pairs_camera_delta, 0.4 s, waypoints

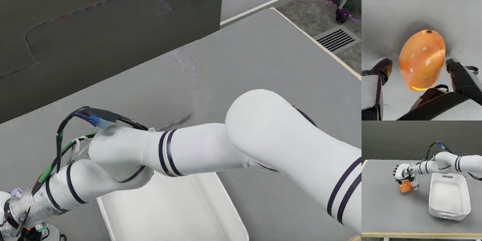R -272 218 771, -3 41 91, -99 10 -8, 82, tips 38 14 151, 40 123 159, 11 69 89, -8 71 85, -27 74 81. Camera 764, 0 -63 -77

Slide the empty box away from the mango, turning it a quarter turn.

position x=+26 y=-47 z=-50 rotation rx=-0.6 ry=-2.1 rz=-2.8 grip=-3 thumb thumb_x=+0 thumb_y=+1 thumb_z=+0 index index_x=+0 index_y=+0 index_z=+0
